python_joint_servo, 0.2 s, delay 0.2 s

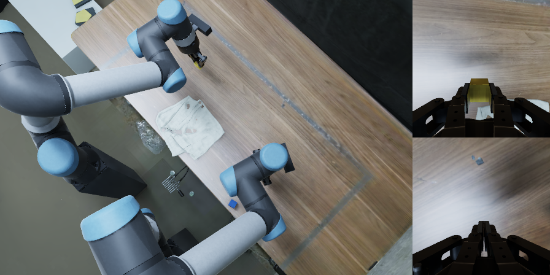R joints -194 -84 124 -130 -90 13, 466 -227 98, 0 0 -100, -45 -90 0, 2. L joints -193 -76 109 -134 -101 -16, 580 211 143, 13 -22 -97, 3 -97 23, 23. Camera 230 -211 1270, 15 16 -97, 73 -69 0
right.servo_j([-3.381, -1.469, 2.158, -2.263, -1.572, 0.220])
right.gripper.move(0.002)
left.servo_j([-3.363, -1.318, 1.904, -2.334, -1.763, -0.274])
left.gripper.move(0.023)

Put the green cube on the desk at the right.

right.servo_j([-3.310, -1.557, 2.288, -2.298, -1.568, 0.253])
right.gripper.move(0.046)
left.servo_j([-3.363, -1.321, 1.905, -2.334, -1.763, -0.274])
left.gripper.move(0.000)
